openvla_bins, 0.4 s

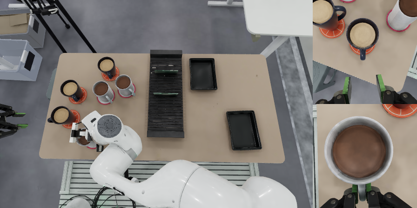R -267 157 784, -39 27 88, -2 -96 29, 11. L -552 68 691, 41 9 91, 40 87 -27, 43. Camera 855, -2 -29 -96

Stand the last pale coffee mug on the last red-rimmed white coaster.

128 129 132 128 128 128 1 128 128 128 128 128 128 132
